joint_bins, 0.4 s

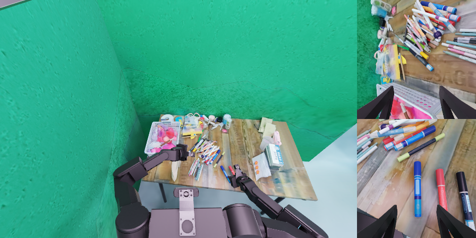R joints 9 63 21 -119 -55 -17 34, 347 -320 104, 67 22 -71, 31 -95 0, 51. L joints 57 -24 -65 96 16 -32 -50, 497 -21 192, 57 -48 -66, -73 8 -68, 59. Camera -128 11 1171, 69 1 -73, -1 -100 -3

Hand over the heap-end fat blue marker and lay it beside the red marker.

done
